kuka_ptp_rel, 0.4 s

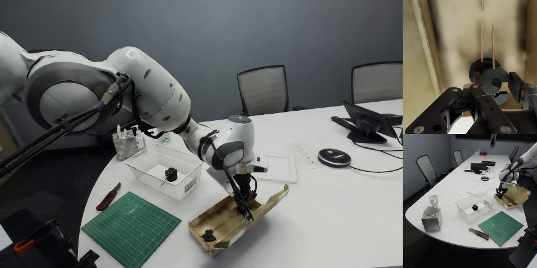R joints -29 67 4 -75 -6 144 3, 651 -296 40, 2 1 -100, 44 90 1, 39. Camera 125 -531 631, 72 52 -46, 55 -83 -9

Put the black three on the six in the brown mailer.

PTP_REL {A1 0.01, A2 0.14, A3 -0.05, A4 0.21, A5 0.06, A6 -0.10, A7 -0.07}
GRIP(0.3)
